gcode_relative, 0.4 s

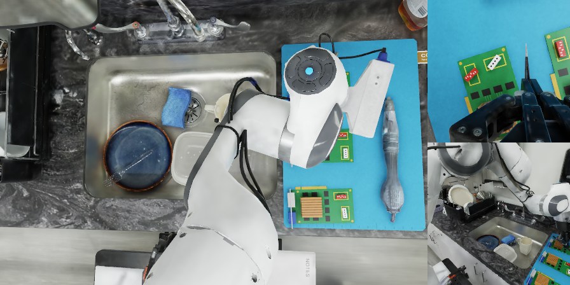R 593 -351 73, 4 -28 -96, -96 26 -12, 4. Camera 444 -185 865, 8 13 -99, 2 -99 -13

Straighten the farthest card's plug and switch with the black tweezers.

G91 G1 X9.9 Y-1.8 Z6.3 A13.2 B-5.7 C-9.1 S0.0
